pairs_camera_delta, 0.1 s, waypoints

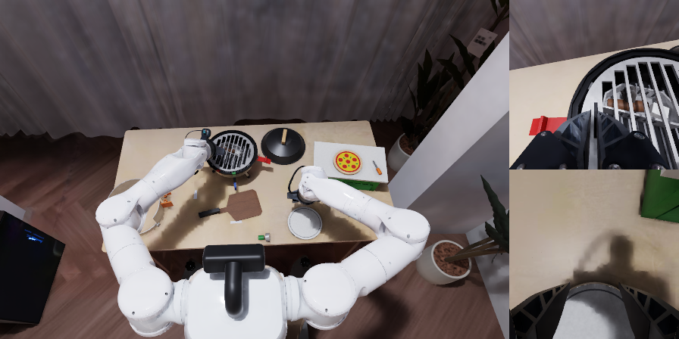R 200 130 1266, 0 32 95, 100 -4 2, 55. L -176 -91 1313, 12 -16 98, 98 15 -10, 4. Camera 1224, -1 -50 -87

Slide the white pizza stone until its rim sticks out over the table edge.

R: position x=+0 y=+4 z=+2 rotation rx=-0.2 ry=+0.0 rz=-0.1 grip=+1 | L: rotation rx=-0.1 ry=-0.5 rz=-0.7 grip=-4
